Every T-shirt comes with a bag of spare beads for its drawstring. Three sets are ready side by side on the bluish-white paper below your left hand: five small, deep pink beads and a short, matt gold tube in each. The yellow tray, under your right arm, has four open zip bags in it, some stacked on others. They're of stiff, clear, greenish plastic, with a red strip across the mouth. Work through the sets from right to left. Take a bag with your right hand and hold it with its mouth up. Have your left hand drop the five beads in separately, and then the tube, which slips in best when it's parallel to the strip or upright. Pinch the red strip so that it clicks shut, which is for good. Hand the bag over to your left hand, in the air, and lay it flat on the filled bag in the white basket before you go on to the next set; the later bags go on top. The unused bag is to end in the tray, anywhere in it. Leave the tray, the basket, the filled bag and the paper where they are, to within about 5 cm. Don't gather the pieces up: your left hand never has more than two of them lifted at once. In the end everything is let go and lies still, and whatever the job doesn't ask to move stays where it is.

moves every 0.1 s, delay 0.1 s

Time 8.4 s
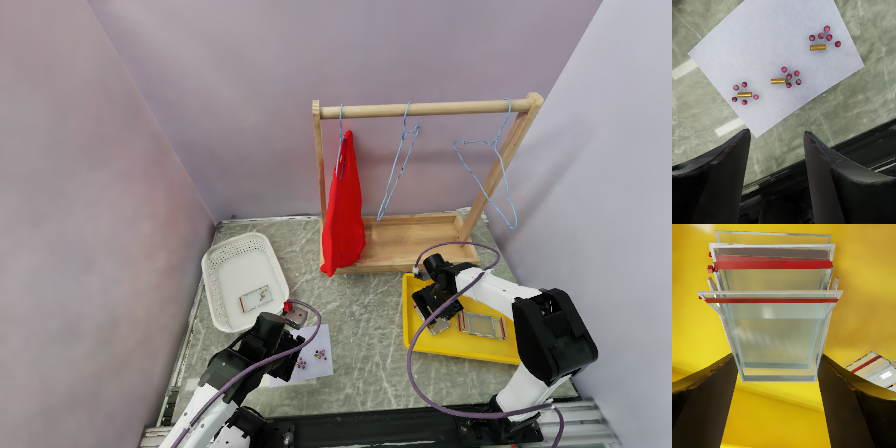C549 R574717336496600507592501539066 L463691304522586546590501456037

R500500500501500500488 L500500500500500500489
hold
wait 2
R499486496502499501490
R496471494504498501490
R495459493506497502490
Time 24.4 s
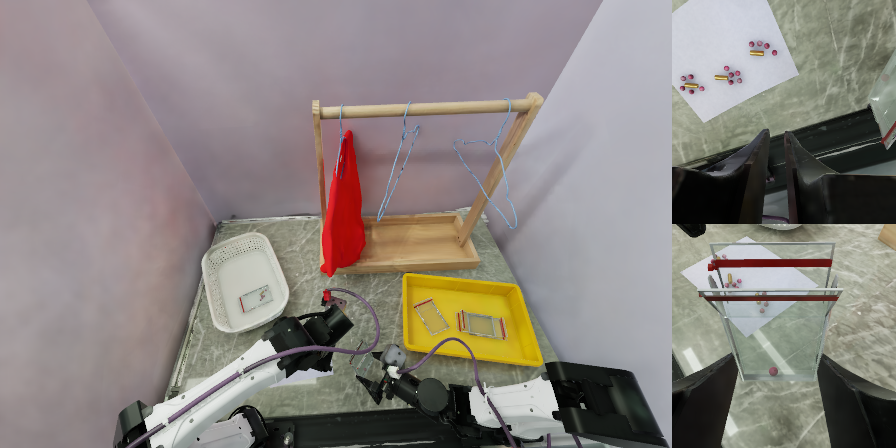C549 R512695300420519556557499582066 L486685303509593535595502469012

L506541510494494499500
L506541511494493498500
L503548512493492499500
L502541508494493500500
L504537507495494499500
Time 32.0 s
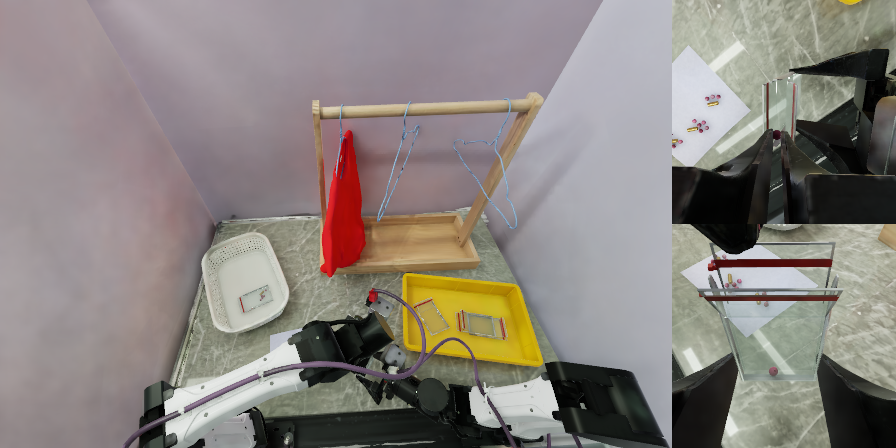C549 R512695300420519556557499582066 L510672301531584544583500443006

L503493505504501498495
L502494504503501498495
L501495502
L501495501
L500496500
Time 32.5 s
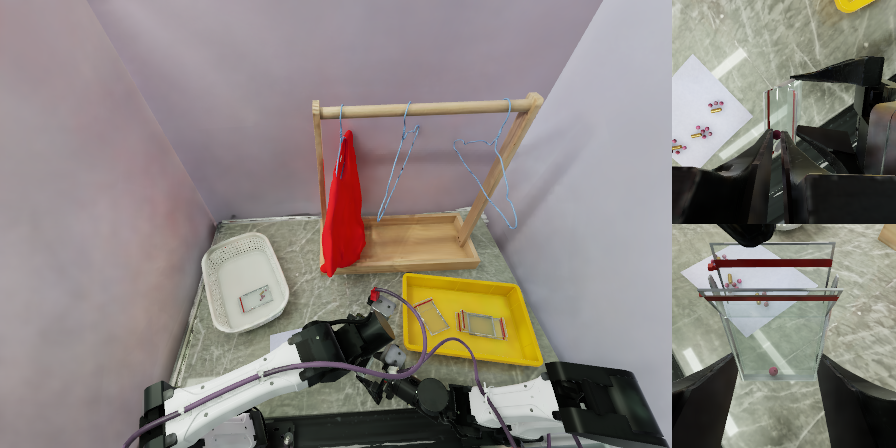C549 R512695300420519556557499582066 L511671303532583546582501442006

L500496500
L500497500
L500497499
hold
hold
hold
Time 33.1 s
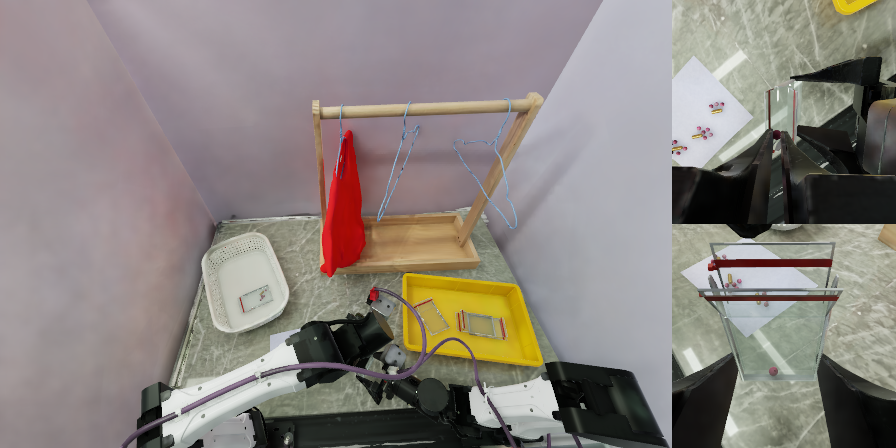C549 R512695300420519556557499582066 L511671303533582547582500442006

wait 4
L500495500499499500514
L500490500499499500514
L487492507497505503512
L472501512495511506500
L466510512493512508500
L462517512492517509500
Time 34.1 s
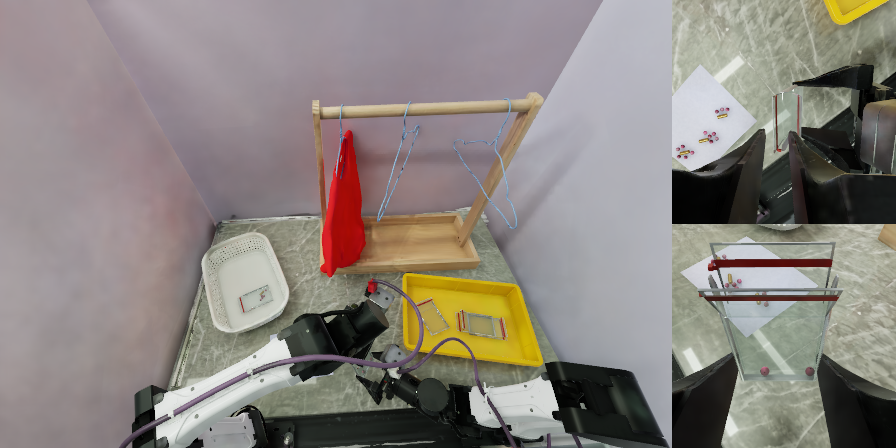C549 R512695300420519556557499582066 L509666306535581547580499440019

L463526507490523511500
L464540505488526513500
L467548504488528514500
L476554498488529513500
L483558496489528512500
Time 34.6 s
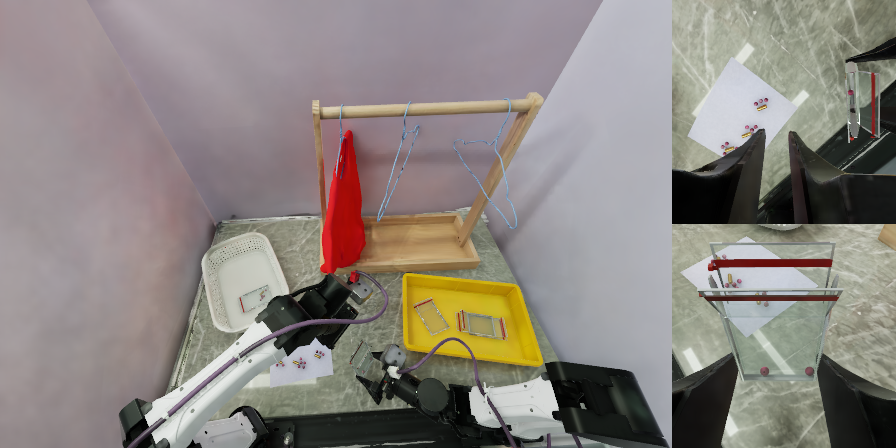C549 R512695300420519556557499582066 L495672313534587535568503426019

L490550495490523509500
L494550497491521507500
L497549499493520506500
L497550498493518505500
L496554497493518506500
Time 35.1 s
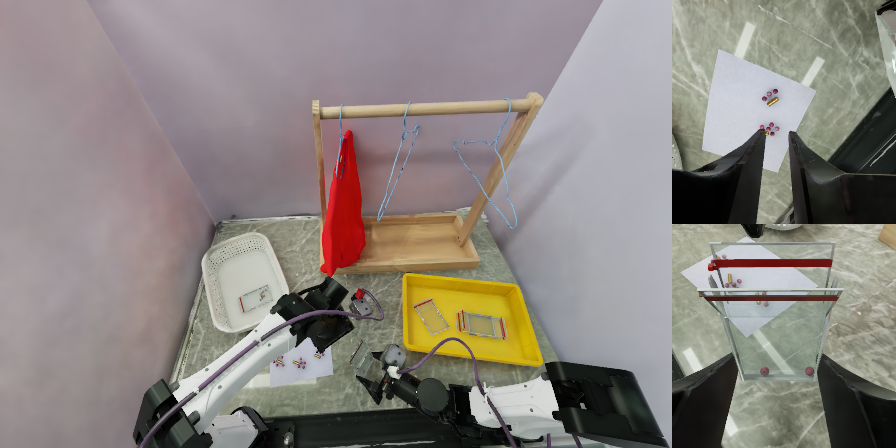C549 R512695300420519556557499582066 L491688313530593519547503412019

L496553498493517506500
L495551498494516506500
L496538497494512504500
L495534496495510503500
L496529496495509502500
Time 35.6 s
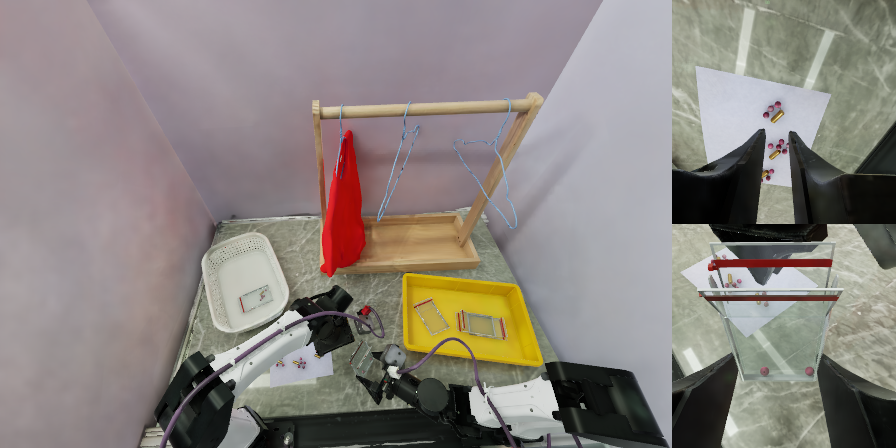C549 R512695300420519556557499582066 L490703314525596511530503405019

L494532494494509503500
L492532492493508504500
L492529492493507503500
L493523492494504502500
L493521491494504502500
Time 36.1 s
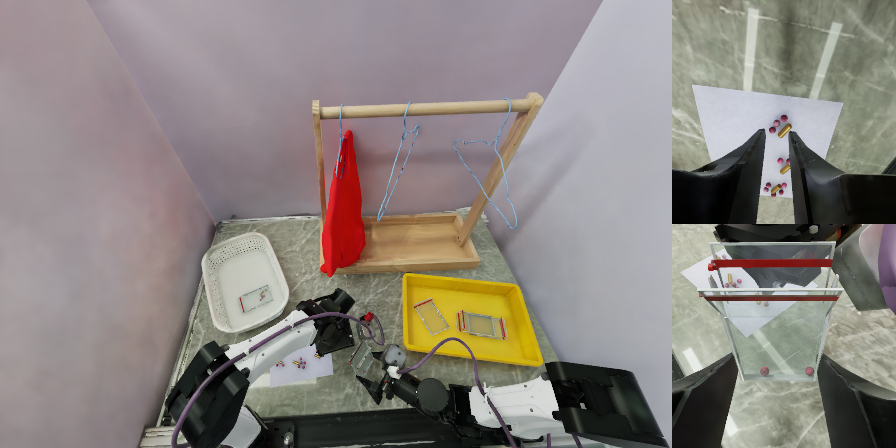C549 R512695300420519556557499582066 L490709315523597509521504402019

L492521490493503502500
L491523489493504503500
L491524489493504504500
L490523489493503504500
L491519489493502503500
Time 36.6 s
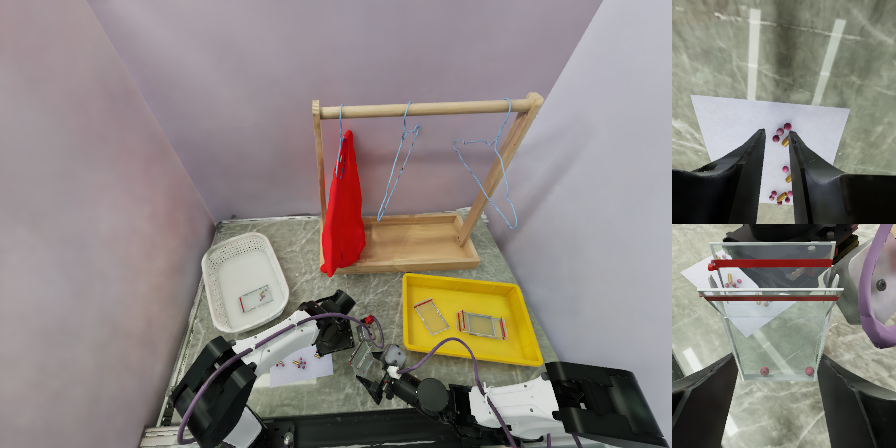C549 R512695300420519556557499582066 L491712316522597509518505402019

L491516488493502503500
L491515488493501502500
L490514488493501503500
L490514487493500503500
L490514487493500503500
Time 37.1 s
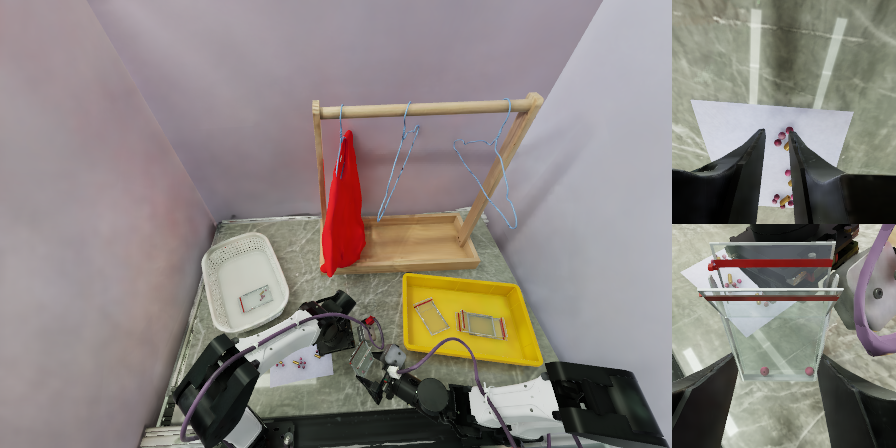C549 R512695300420519556557499582066 L491713316522597509516505401019

L491513488493500502500
L495508492495500501500
L498503495
L500500497
L500499498
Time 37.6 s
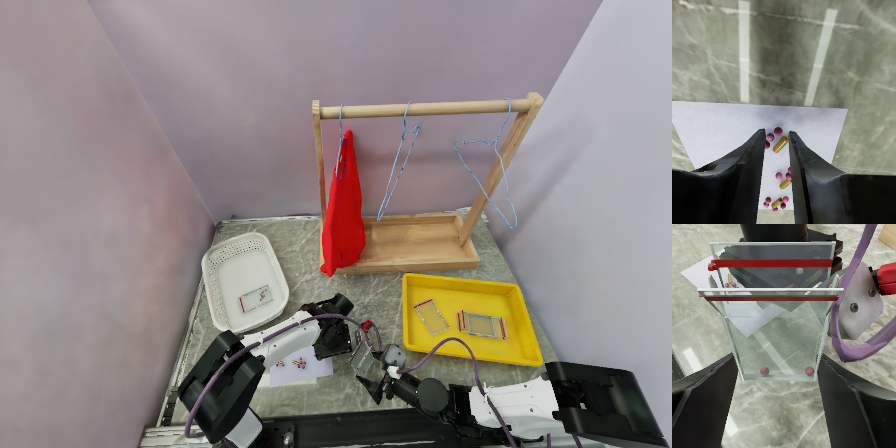C549 R512695300420519556557499582066 L489717314520598503516500401019

hold
hold
hold
hold
hold
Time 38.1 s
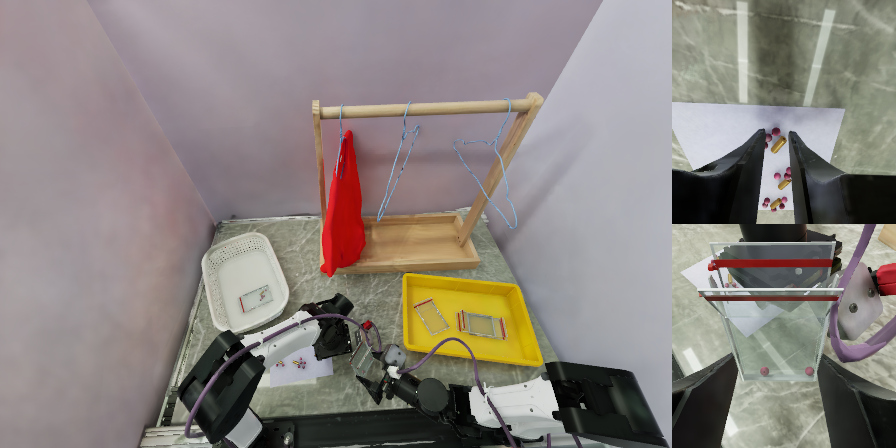C549 R512695300420519556557499582066 L489717313520598502516499401019

hold
hold
hold
L500502501501507500500
L500502501501507500500
L500502500501507500500
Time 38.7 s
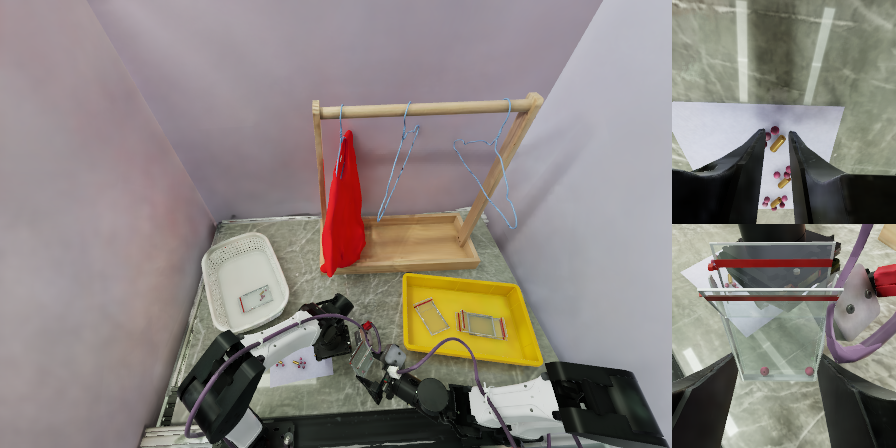C549 R512695300420519556557499582066 L488717313520598502514499401019

L500502500500504500500
L501502499500503500500
L501502499500503500500
L501502499
L501502499
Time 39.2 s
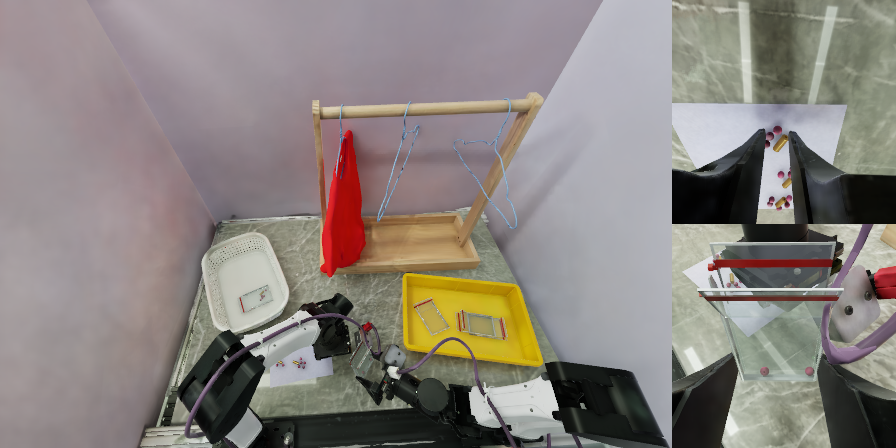C549 R512695300419519556557499582066 L488717313520598502512500401019

L501502499
L500502498
L500502498
L500501497
L499501497
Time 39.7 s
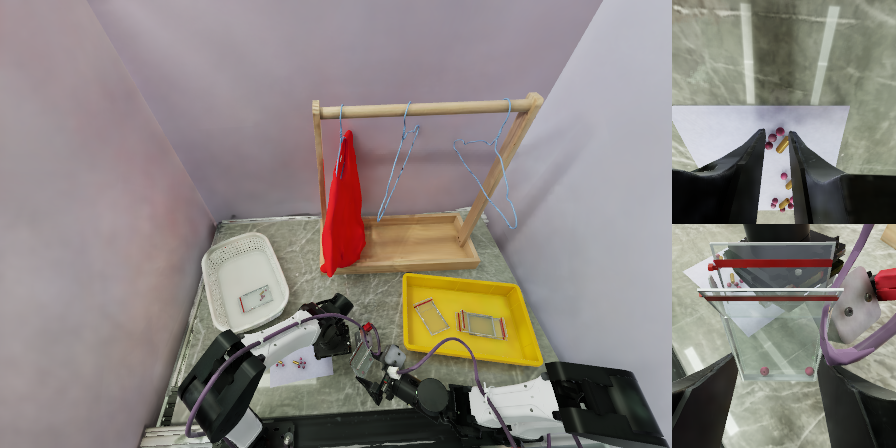C549 R512695300419519556557499582066 L488717314520598502510500401019

L499501498
L499501498
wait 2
L499499499499495499506
L500498500499490499506
L500498501499485499505
L501497502499482499500
L501497503500484499500
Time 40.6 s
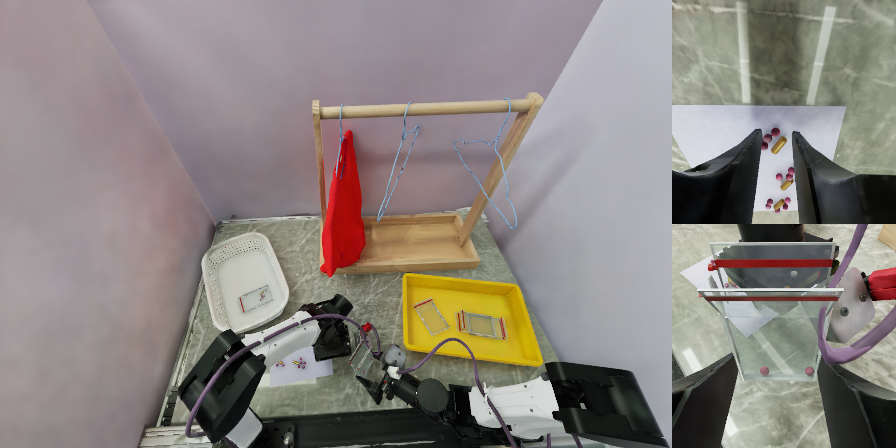C549 R513695300420519557558499581066 L488718313520598501514499401024

R498501497 L501496504501487499500
R497501496 L501496505501491499500
R497500497 L501496506502492499500
R498500497 L501496506502493499500
R498500498 L501496506502493499500
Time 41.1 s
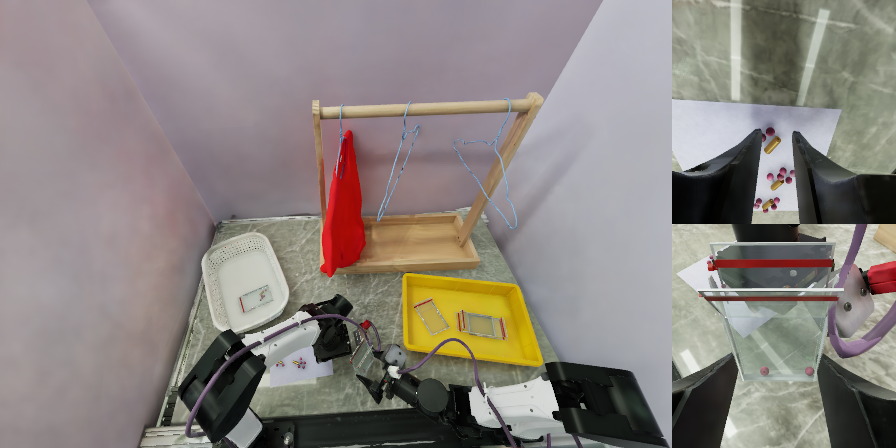C549 R513695301421519558559499581066 L488718312520598501521497402025

R498500497 L501496506502494499500
R499500498 L501496507502496499500
L501496507503497500500
L501496507503499500500
L502497506
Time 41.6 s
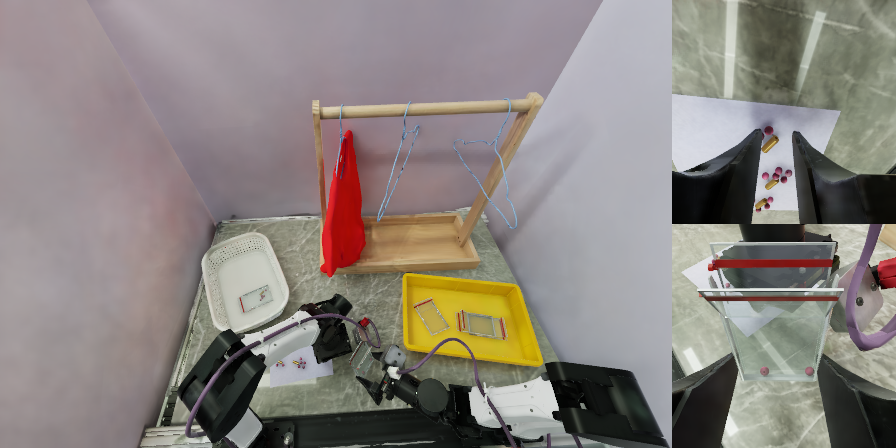C549 R512695300420519556557499582066 L488718312520598502526496403025

L503497506
L503497505
L503497504
L503497503
L502498502
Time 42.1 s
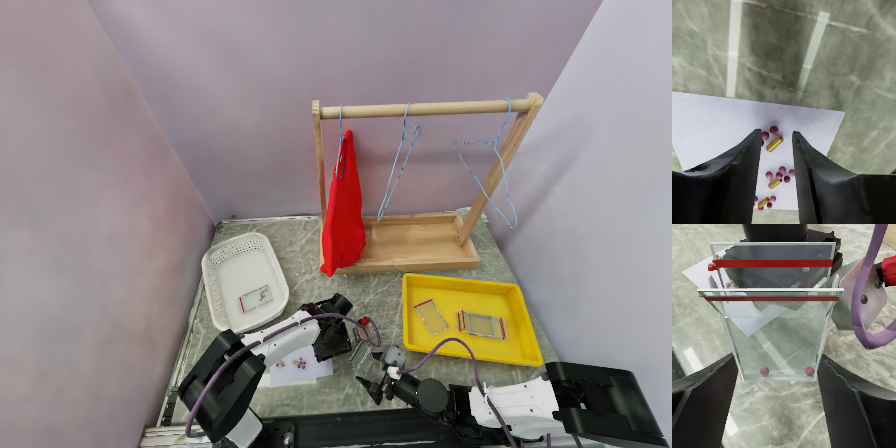C549 R512695300420519556557499582066 L488718313519598503526498404025

L502498501
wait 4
L500503499
L500506500
L500509500
L499512499
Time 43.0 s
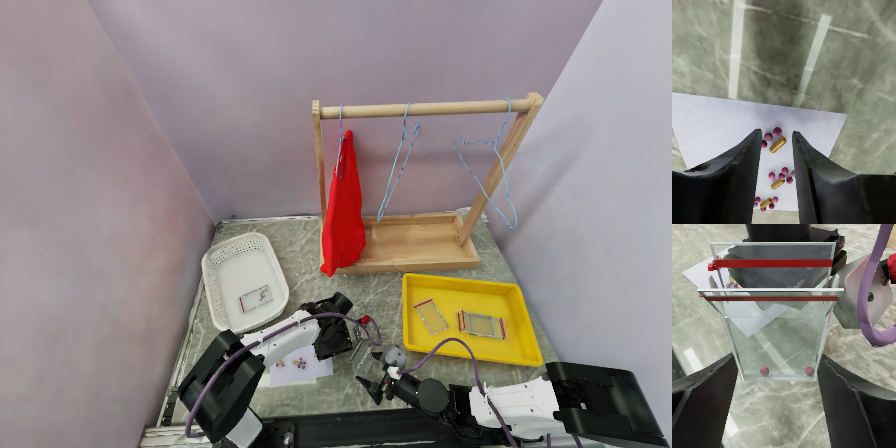C549 R512695300419519556557499582066 L489717314520598505526499404025

L498513497
L496513495
L494513493497501502500
L493513492497501503500
L492513491496501503500
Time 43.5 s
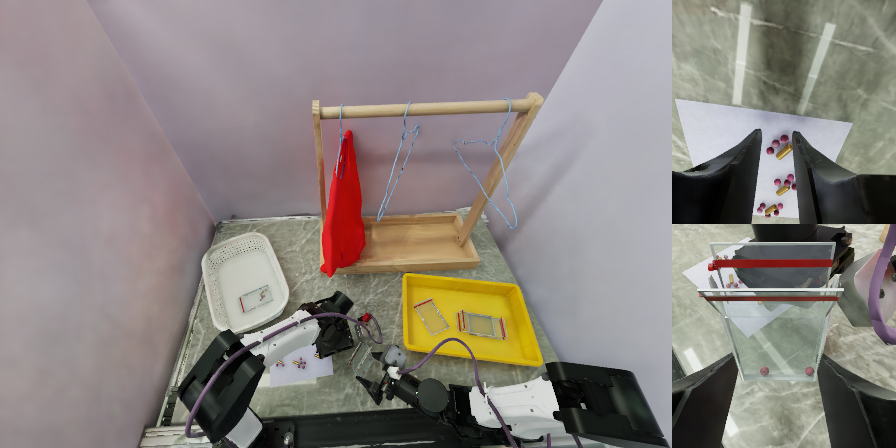C549 R512695300419519556557499582066 L490717316523597508526501404025

L493511492497501503500
L496508495498501502500
L498504498
hold
hold
